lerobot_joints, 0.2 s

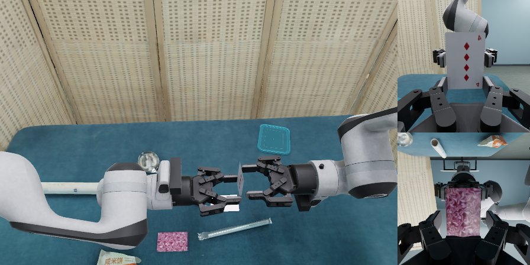R joints -39 26 26 -130 67 91 -16, 458 -102 221, -8 100 0, -100 -8 0, 68. L joints 62 69 -73 -137 -63 150 109, 456 -69 189, 8 -100 -1, -100 -8 1, 53. Camera 17 1 835, 70 3 -71, 3 -100 -1
{"right_j1.pos": -38.9, "right_j2.pos": 26.4, "right_j3.pos": 25.9, "right_j4.pos": -129.6, "right_j5.pos": 67.4, "right_j6.pos": 90.9, "right_j7.pos": -16.4, "right_grip.pos": 80, "left_j1.pos": 61.8, "left_j2.pos": 68.6, "left_j3.pos": -72.6, "left_j4.pos": -137.4, "left_j5.pos": -63.4, "left_j6.pos": 149.8, "left_j7.pos": 108.8, "left_grip.pos": 62}

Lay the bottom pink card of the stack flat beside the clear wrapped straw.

{"right_j1.pos": -38.4, "right_j2.pos": 26.5, "right_j3.pos": 26.2, "right_j4.pos": -129.9, "right_j5.pos": 68.2, "right_j6.pos": 91.7, "right_j7.pos": -16.8, "right_grip.pos": 80, "left_j1.pos": 61.8, "left_j2.pos": 68.6, "left_j3.pos": -72.6, "left_j4.pos": -137.4, "left_j5.pos": -63.4, "left_j6.pos": 149.8, "left_j7.pos": 108.8, "left_grip.pos": 50}
